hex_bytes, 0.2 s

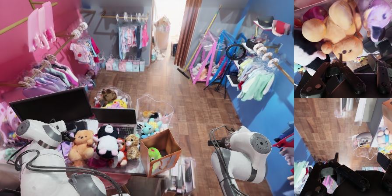R 421 770 406, 5 89 46, -100 2 8, 88. L -473 866 487, 12 92 38, -94 -1 33, 62. Camera 1163, 2 71 70, 100 -2 0

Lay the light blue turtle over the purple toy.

8008008008008008000006FE6E78147FF87A7F64A9
